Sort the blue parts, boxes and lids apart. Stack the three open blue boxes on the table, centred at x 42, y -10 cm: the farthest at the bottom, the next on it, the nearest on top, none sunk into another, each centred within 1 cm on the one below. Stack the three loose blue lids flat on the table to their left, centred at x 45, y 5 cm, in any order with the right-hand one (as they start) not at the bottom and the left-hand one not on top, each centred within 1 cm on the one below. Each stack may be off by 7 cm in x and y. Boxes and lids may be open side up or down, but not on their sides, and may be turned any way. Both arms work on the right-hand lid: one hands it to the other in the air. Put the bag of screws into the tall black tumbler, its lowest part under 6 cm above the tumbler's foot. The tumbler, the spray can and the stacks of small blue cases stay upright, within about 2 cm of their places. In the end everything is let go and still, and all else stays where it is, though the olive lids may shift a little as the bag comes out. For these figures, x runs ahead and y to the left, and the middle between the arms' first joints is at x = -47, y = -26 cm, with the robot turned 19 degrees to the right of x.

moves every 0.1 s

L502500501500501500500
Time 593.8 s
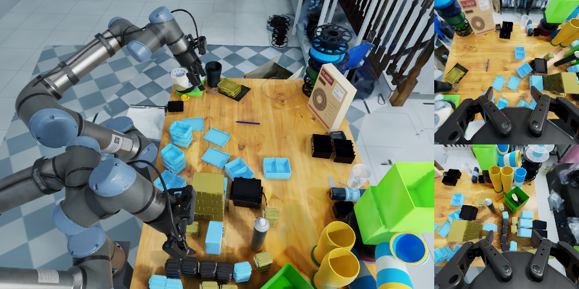C550 R487684327548588498498499400087 L489687486546589496498497400087

L509501503502505502500
L520503506503511503500
L532507508505517505500
L543512508506522506500
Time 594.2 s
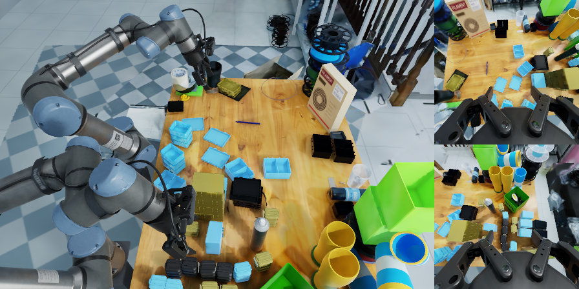C550 R487684327548588498498499400087 L496689488541591493483500401087

L554519506508526507500
L564527503509530508500
L573537497510533508500
L579548489510536509500
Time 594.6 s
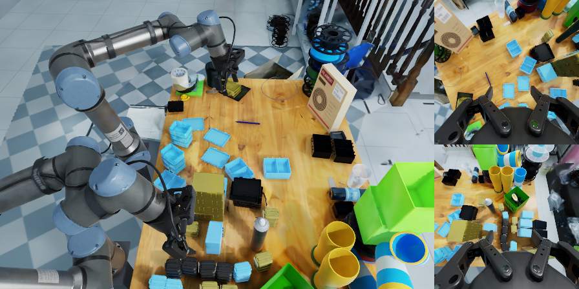C550 R487684327548588498498499400087 L520699489529595491447507415087

L582559479510537509500
L582570469509538509500
L578578460509538508500
L571584453508537508500
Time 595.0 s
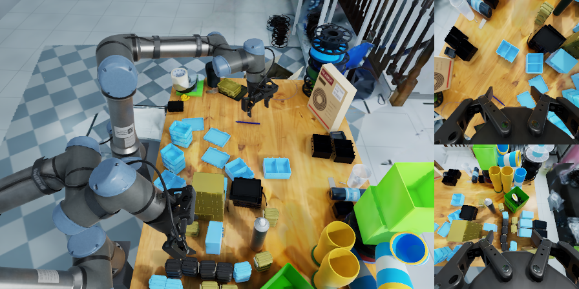C550 R487684327548588498498499400087 L549725478514599492414508450087

L562585448508535507500
L552584447507532507500
L541577449506528506500
L530567455505523505500
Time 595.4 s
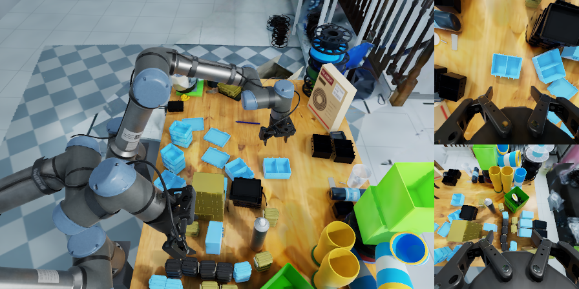C550 R487684327548588498498499400087 L567754459503600497401502487087

L520551465504517504500
L511533478503511502500
L505514490501505501500
L502504497
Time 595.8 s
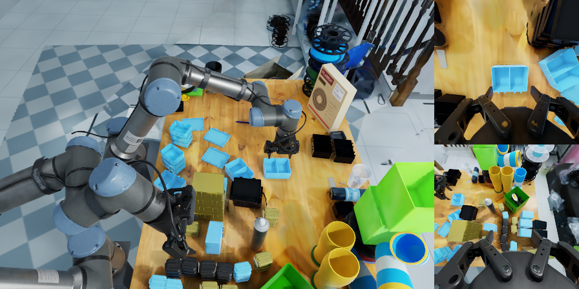C550 R487684327548588498498499400087 L571765452500600500400500500087

hold
hold
hold
hold
L500506500500500500460
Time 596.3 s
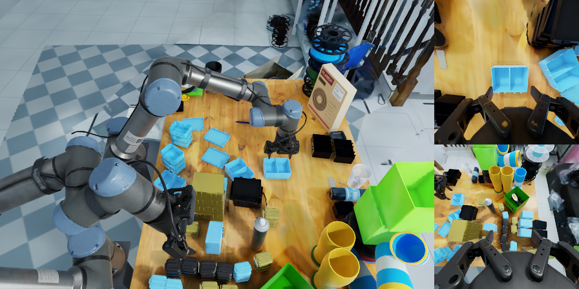C550 R487684327548588498498499400087 L571765451500600500400500500087

L500512500500500500460
L500517500500500500460
L500518499500501500460
L500518499500501500467
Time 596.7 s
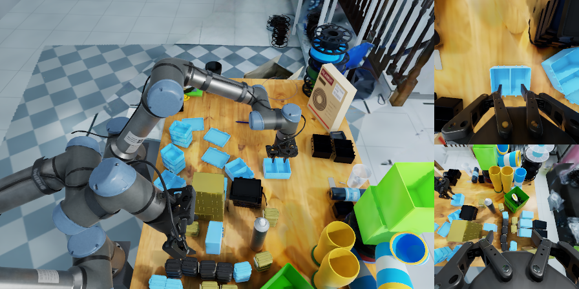C550 R487684327548588498498499400087 L571770451500600500400500501040

L500515499500501500478
L500514499500500500491
L500515499
L500517499
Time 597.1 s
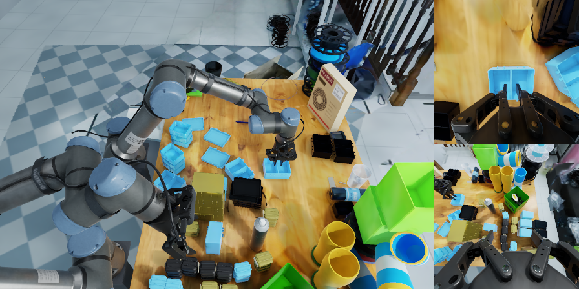C550 R487684327548588498498499400087 L571776451500600500400500501024

L499517499
L499515499
L499514499
L500510499
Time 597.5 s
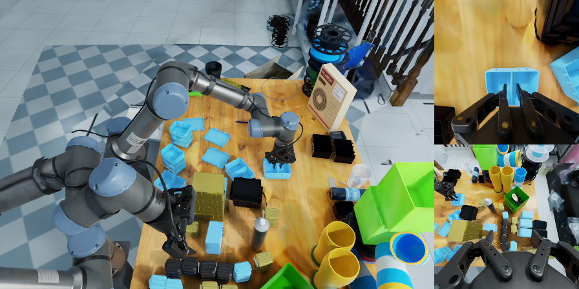C550 R487684327548588498498499400087 L571781451500600500400500501024

L499508499
L499508499
L499508499
L500506499
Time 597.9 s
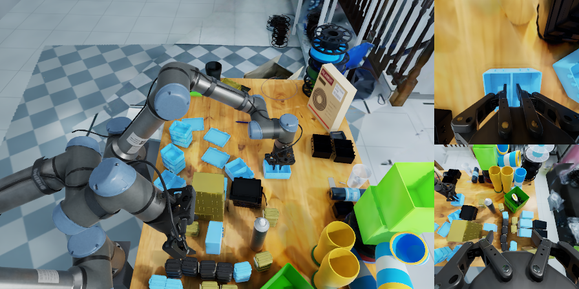C550 R487684327548588498498499400087 L571783451500600500400500501024

L500503500500500500487
L499502500500500500487
L500501500500500500487
hold
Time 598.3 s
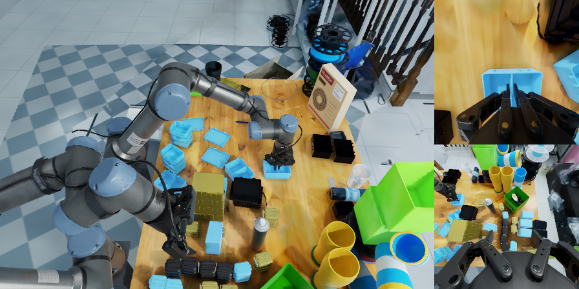C550 R487684327548588498498499400087 L571784451500600500400500501011

hold
hold
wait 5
L500500500500500500489
L500499500500500500489
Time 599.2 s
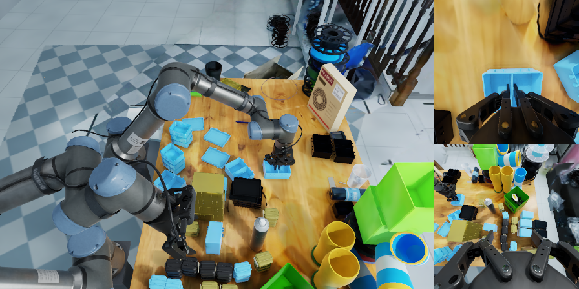C550 R487684327548588498498499400087 L571784451500600500400500501007

L499499500500500500489
L499499500
L500496500
L500493500
L500487500
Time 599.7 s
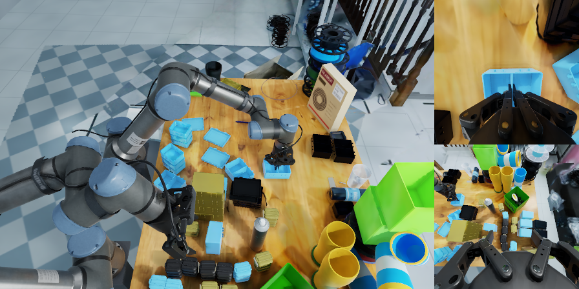C550 R487684327548588498498499400087 L571783451500600500400500501003

L501482500
L501480500
L501485500
L501492500
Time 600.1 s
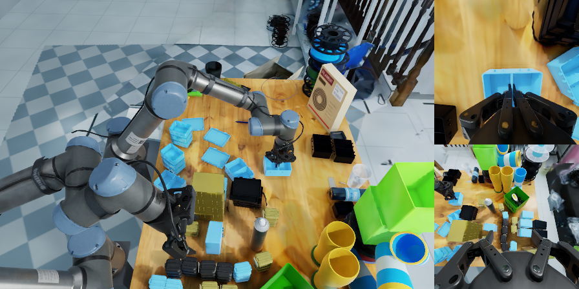C550 R487684327548588498498499400087 L571778451500600500400500501003

L501497500
L501497500
L501498500
L501498500
L501498500
L501498500
hold
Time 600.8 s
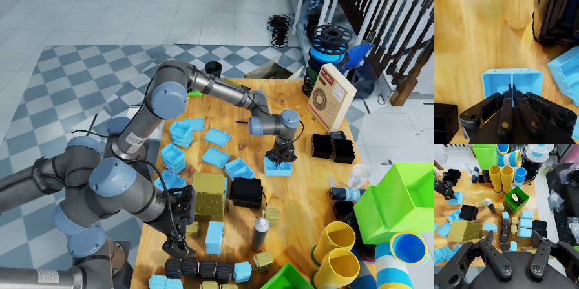C550 R487684327548588498498499400087 L571777451500600500400500501003

hold
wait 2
L509500515500498500498
L529499557500495500498
L549500610500490500498
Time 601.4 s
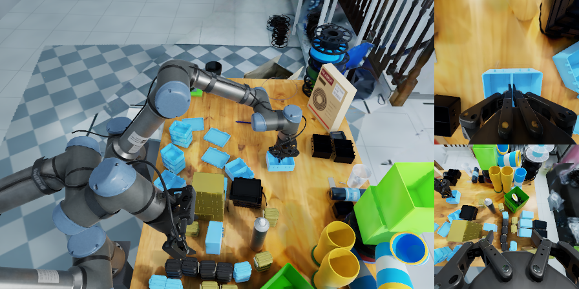C550 R487684327548588498498499400087 L577776463501600500400501497003

L553502648500488501498
L532503602500491501498
L519505592500493501498
L509505565500495500498
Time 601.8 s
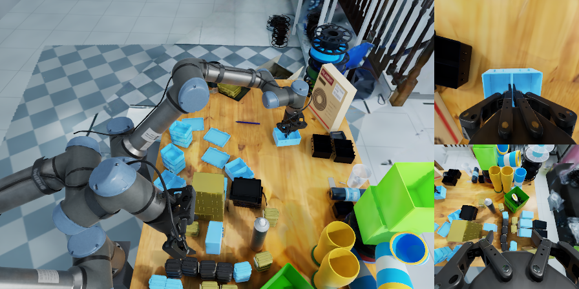C550 R487684327548588498498499400087 L589776502500600500401500486003

L508503556500496500498
L500504515
L499503500
L500503500
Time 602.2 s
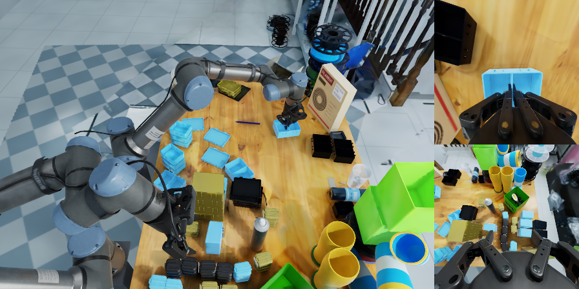C550 R487684327548588498498499400087 L591776510500600500401500484003

L500503500
L500503500
L499503500
hold
hold
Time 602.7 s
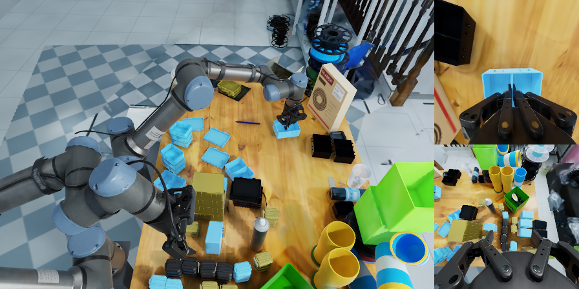C550 R487684327548588498498499400087 L590777510500600500401500484003

hold
hold
L500506500
L500512500
L500515500
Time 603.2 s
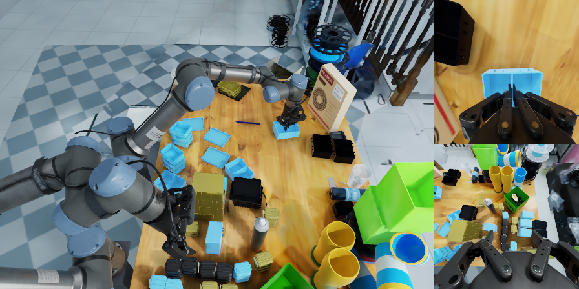C550 R487684327548588498498499400087 L590779510500600500401500484003

L500512500
L500510500
L500508500
L500506500
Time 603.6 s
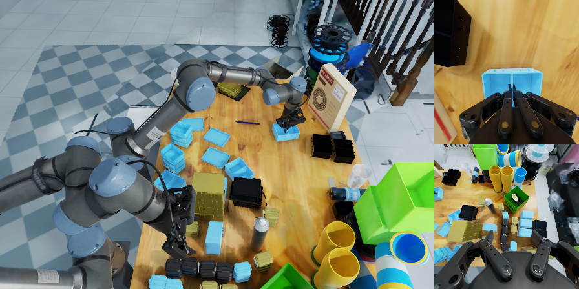C550 R487684327548588498498499400087 L591783511500600500401500484003

L500503500
hold
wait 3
L499501500
L499501500500500500522
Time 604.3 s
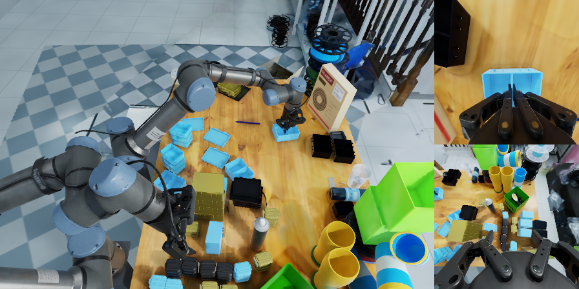C550 R487684327548588498498499400087 L590783510500600500401500484003

L500500500500500500522
L501495500500500500522
L501492500500500500511
L500488500
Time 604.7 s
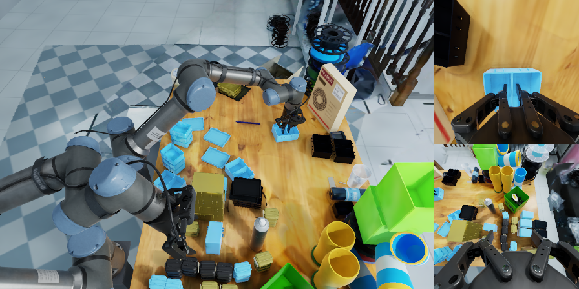C550 R487684327548588498498499400087 L590783510499600500401499484024

L500484500
L500480500
L500480500
L501480500
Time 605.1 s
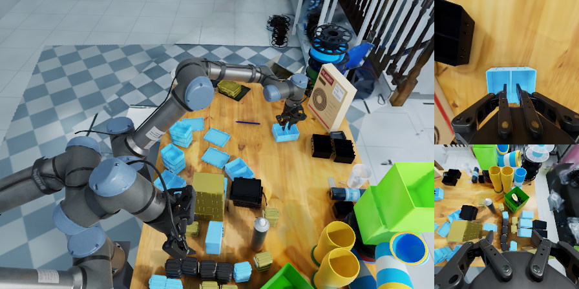C550 R487684327548588498498499400087 L590777510499600500401499484024

L501481500
L501484500
L500489500
L500494500
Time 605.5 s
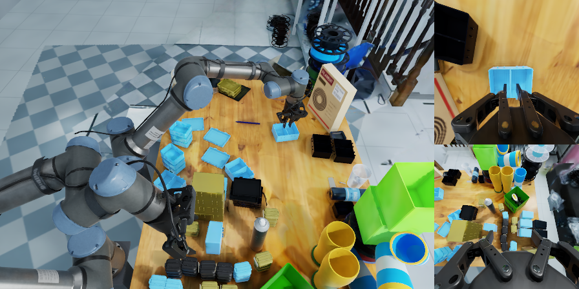C550 R487684327548588498498499400087 L590773510500600500401499484024

L500497500
L500498500
L500498500
hold
hold
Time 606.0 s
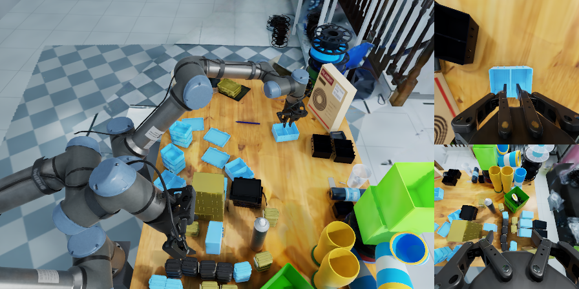C550 R487684327548588498498499400087 L590772510500600500401500484024

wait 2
L498499495500502500500
L491497481500508500500
L480494461500518500500
L468492442500527500500
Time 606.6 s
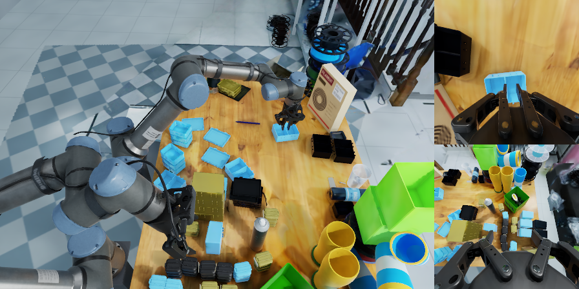C550 R487684327548588498498499400087 L586771502500600500400500497024

L455491429500534500500
L443491421500538500500
L431494418500541500500
L424496420500542499500
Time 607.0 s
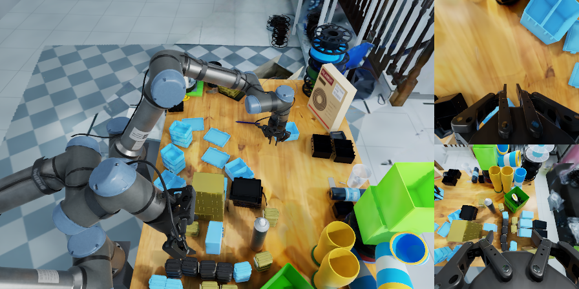C550 R487684327548588498498499400087 L564768474499600500410500544024

L420500427500541500500
L421502437500538500500
L429504449500533500500
L443504463500525499500
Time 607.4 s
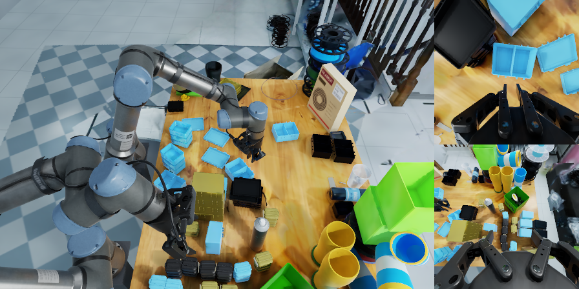C550 R487684327548588498498499400087 L537769452500600500439500579024

L463504478500516500500
L483502490500507500500
L496501497
hold
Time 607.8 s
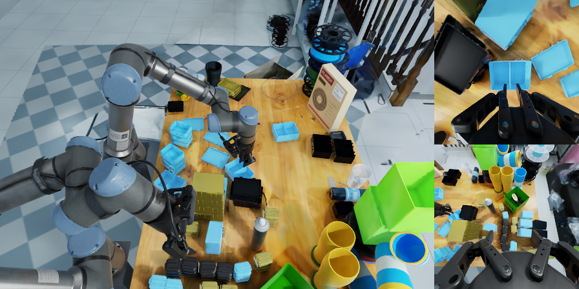C550 R487684327548588498498499400087 L530770448500600500447500585024

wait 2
L500506500
L501512500
L500518500
L500518500
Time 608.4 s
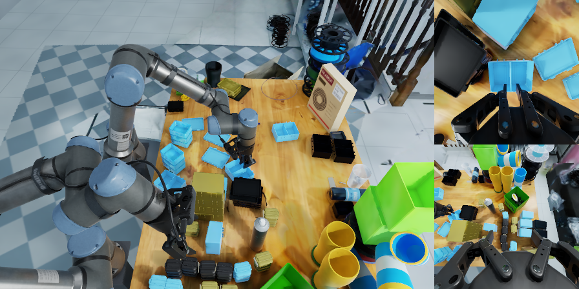C550 R487684327548588498498499400087 L531773448500600500447500585024

L499518500
L500517500
L500517500
L500515500
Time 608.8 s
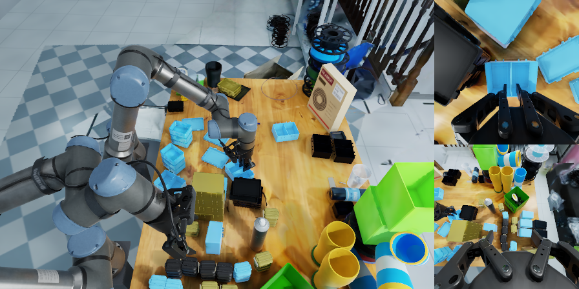C550 R487684327548588498498499400087 L531779448500600500447500585024

L500513500
L500511500
L500510500
L499508500
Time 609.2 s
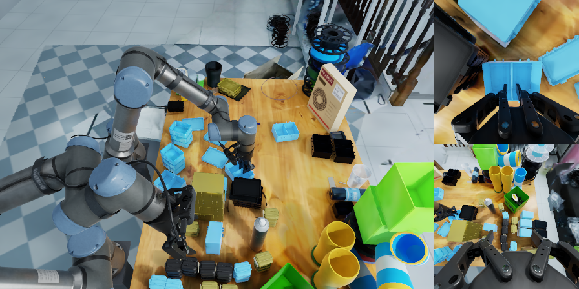C550 R487684327548588498498499400087 L531782448500600500447500585024

L499507500
L499504500500500500487
L500503500500500500487
L500502500500500500487
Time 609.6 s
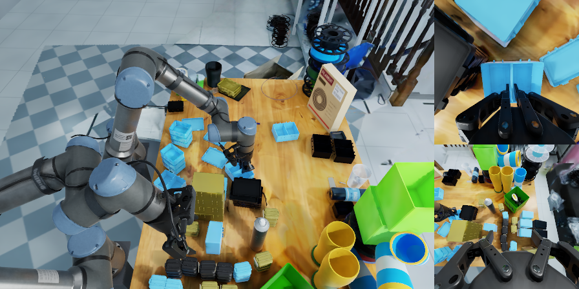C550 R487684327548588498498499400087 L531784448500600500447500585012

hold
hold
hold
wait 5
L500499500500500500489
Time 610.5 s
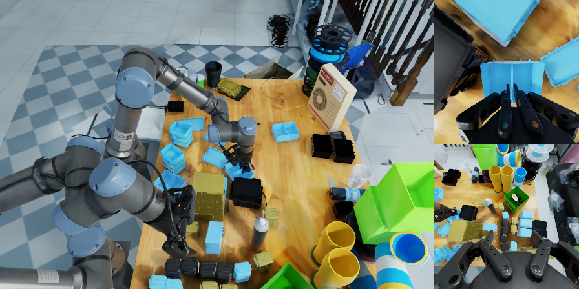C550 R487684327548588498498499400087 L531784448500600500447500585011

L500499500500500500489
L500498500500500500489
L500498500
L500495500
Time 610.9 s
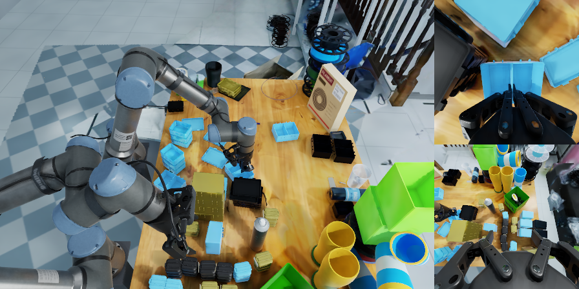C550 R487684327548588498498499400087 L530784448500600500447500585003

L501492500
L501487500
L501484500
L501481500
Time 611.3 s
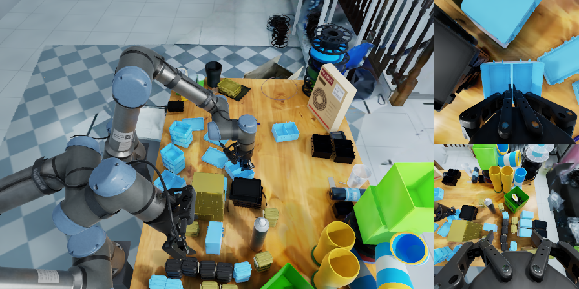C550 R487684327548588498498499400087 L531780448500600500447500585003

L501486500
L501492500
L500498500
hold
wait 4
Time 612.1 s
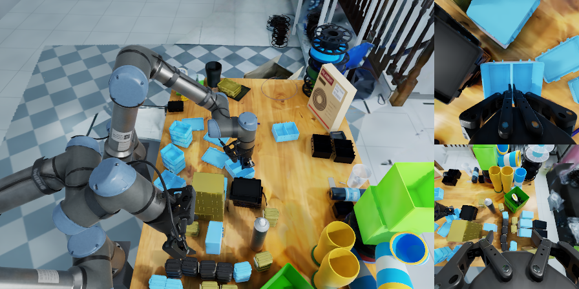C550 R487684327548588498498499400087 L531777448500600500447500585003

hold
L508497506500498500498
L528491523500492500498
L553483547500485500498
L568478568500479501498
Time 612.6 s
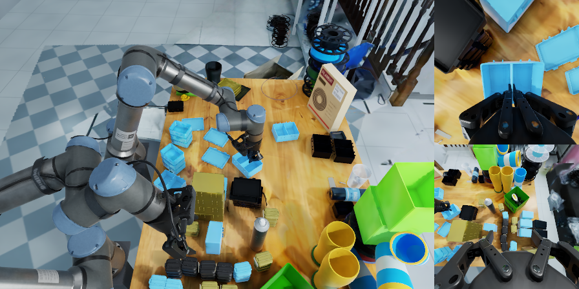C550 R487684327548588498498499400087 L543773458501600500437500578003

L568477576500478501498
L557480572500480501498
L536487552500486500498
L516495526500493500498
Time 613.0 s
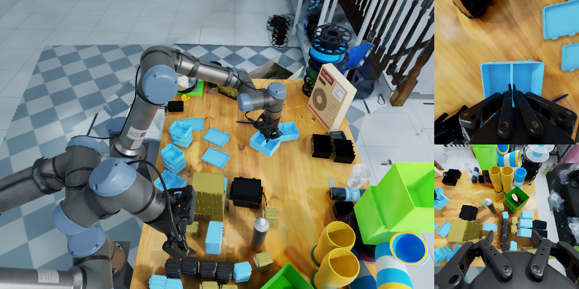C550 R487684327548588498498499400087 L561766481500600500422500562003

L503500507
hold
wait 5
L506500505500499500498
L520498517500495500498
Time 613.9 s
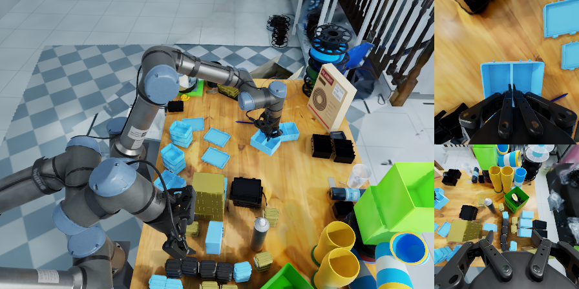C550 R487684327548588498498499400087 L563766482500600500421500561003

L538497534500490500498
L552496549500485500498
L557498559500483500498
L555500562500482500498
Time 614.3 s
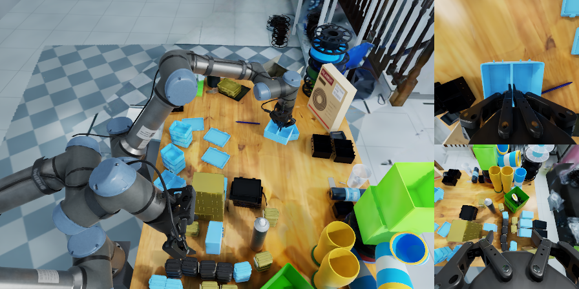C550 R487684327548588498498499400087 L581765500500600500411500546003

L546502559500483500498
L535503550500486500498
L521502533500491500498
L508502516500496500498
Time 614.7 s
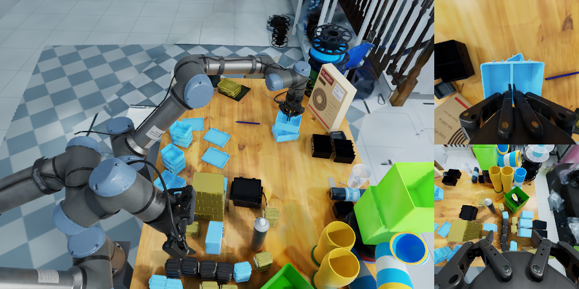C550 R487684327548588498498499400087 L592765516500600500405500531003

L501501504
hold
hold
hold
L500505499
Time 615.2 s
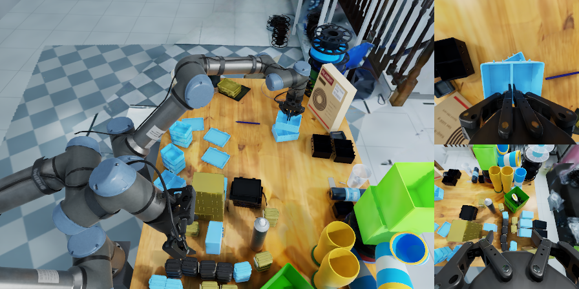C550 R487684327548588498498499400087 L592766516500600500405500531003

L499511497
L499515496
L499514497
L500511498
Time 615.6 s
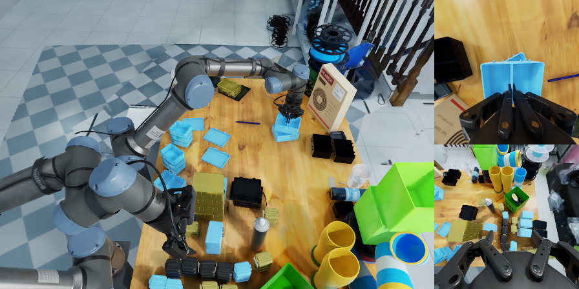C550 R487684327548588498498499400087 L592770515500600500405500531003

L500508499
L499507499
L499505499
L500503499
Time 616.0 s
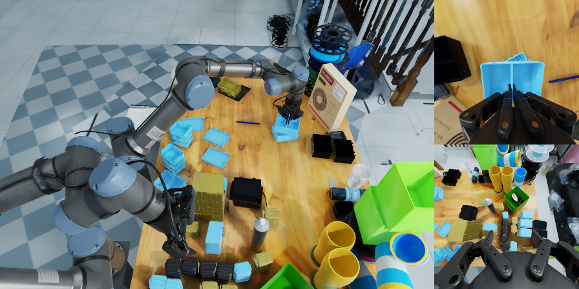C550 R487684327548588498498499400087 L592772515500600500405500531003

hold
L500501499
hold
L500501499
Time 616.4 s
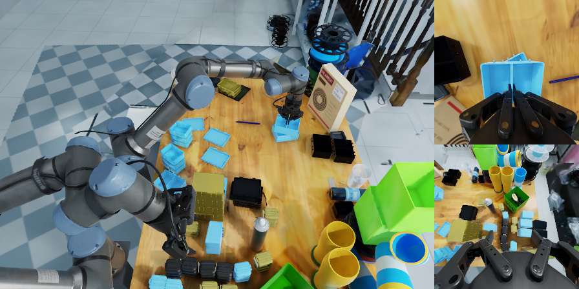C550 R487684327548588498498499400087 L592772515500600500405500531003

L501500500500500500522
L500500500500500500522
L500497500500500500522
L499495500500500500510
